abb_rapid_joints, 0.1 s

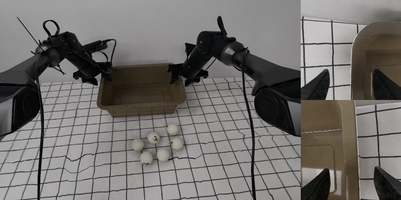R joints 18 140 -127 11 57 13, 547 -90 81, 32 28 -91, 5 -96 -27, 51. L joints -4 140 -125 -17 57 -4, 572 207 78, 35 -23 -91, 6 -96 26, 51. Camera 13 11 546, 69 2 -73, -1 -100 -3
T_ROB_R: MoveAbsJ [18.1,140.3,-126.6,10.8,56.8,13.0], vmax, fine, tool0;
T_ROB_R: g_MoveTo 51.1;
T_ROB_L: MoveAbsJ [-3.5,139.8,-124.7,-17.1,57.1,-3.8], vmax, fine, tool0;
T_ROB_L: g_MoveTo 50.8;

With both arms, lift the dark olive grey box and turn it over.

T_ROB_R: MoveAbsJ [18.2,140.9,-126.4,10.9,55.7,12.6], vmax, fine, tool0;
T_ROB_R: g_MoveTo 51.4;
T_ROB_L: MoveAbsJ [-3.8,140.4,-125.2,-17.6,56.4,-3.5], vmax, fine, tool0;
T_ROB_L: g_MoveTo 51.2;
